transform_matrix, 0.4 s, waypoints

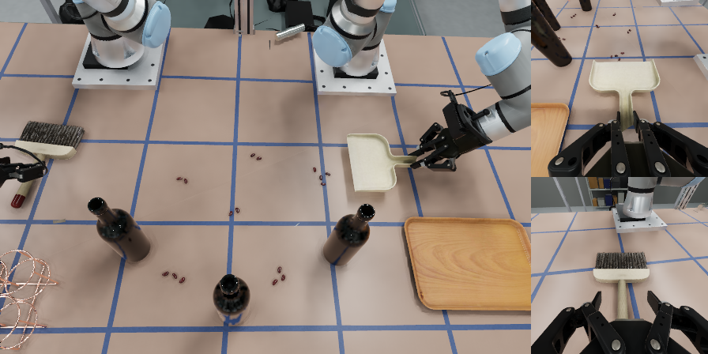R 415 -513 49, -70 9 -71, 13 99 0, 87. L 398 470 61, 0 -57 -82, -100 0 0, 27. Camera 872 47 801, -49 4 -87, 1 100 4
right matrix: -0.700 0.127 -0.702 0.415 0.091 0.992 0.089 -0.513 0.708 -0.002 -0.706 0.049; gripper: 0.087
left matrix: -0.004 -1.000 0.000 0.398 -0.824 0.004 -0.567 0.470 0.567 -0.002 -0.824 0.061; gripper: 0.027

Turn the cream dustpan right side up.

right matrix: -0.701 0.127 -0.702 0.415 0.091 0.992 0.089 -0.514 0.707 -0.001 -0.707 0.041; gripper: 0.055
left matrix: -0.002 -1.000 -0.002 0.397 -0.823 0.003 -0.569 0.469 0.569 0.001 -0.823 0.033; gripper: 0.000
